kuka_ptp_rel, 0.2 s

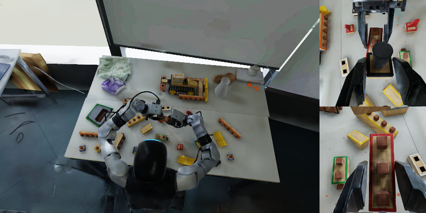R joints -52 -49 27 2 26 33 63, 344 -59 121, 25 79 -55, 97 -21 13, 31. L joints -87 47 -51 7 -34 37 -67, 332 -9 183, 7 -69 -72, -96 13 -23, 31. Camera -153 -39 1107, 51 3 -86, 7 -100 0

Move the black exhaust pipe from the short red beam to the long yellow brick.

R: PTP_REL {A1 0.43, A2 -0.75, A3 1.35, A4 4.97, A5 -1.42, A6 -2.81, A7 2.15}
R: GRIP(0.0)
L: GRIP(0.0)
